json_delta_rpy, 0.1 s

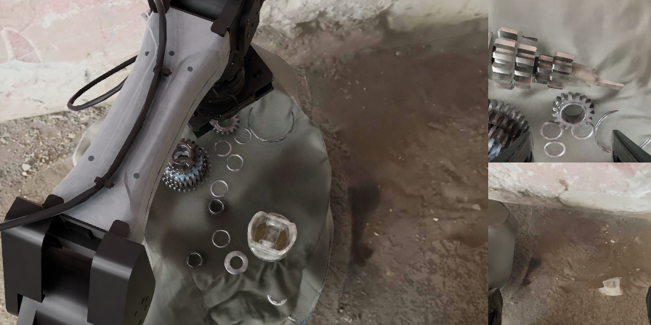R 280 -353 304, 49 0 -87, 1 -100 1, 98. L 376 -10 50, 1 -2 -100, 27 -96 2, 52. Camera 92 60 764, 29 -10 -95, -33 -95 0

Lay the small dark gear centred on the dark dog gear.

{"left": {"rotation": {"roll": 0.1, "pitch": 0.0, "yaw": -0.2}, "grip": 0.52}}
